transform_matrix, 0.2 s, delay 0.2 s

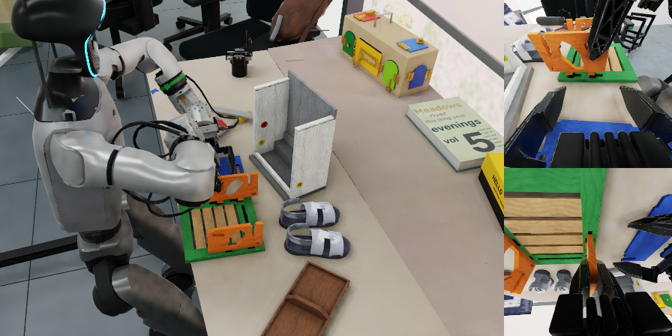R 239 -27 60, 33 -1 -94, 3 100 -1, 8. L 240 32 35, 6 -93 -36, -100 -5 -4, 79. Camera 159 -756 767, 16 73 -67, 98 -21 0
right matrix: -0.943 0.026 0.331 0.239 0.022 1.000 -0.015 -0.027 -0.331 -0.007 -0.943 0.060; gripper: 0.008
left matrix: -0.017 -0.998 0.057 0.240 -0.363 -0.047 -0.931 0.032 0.932 -0.037 -0.361 0.035; gripper: 0.079

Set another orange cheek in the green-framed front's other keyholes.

right matrix: -0.943 0.022 0.331 0.239 0.019 1.000 -0.013 -0.026 -0.331 -0.006 -0.944 0.061; gripper: 0.000
left matrix: 0.021 -0.998 0.055 0.235 -0.369 -0.059 -0.928 0.033 0.929 -0.001 -0.369 0.031; gripper: 0.080
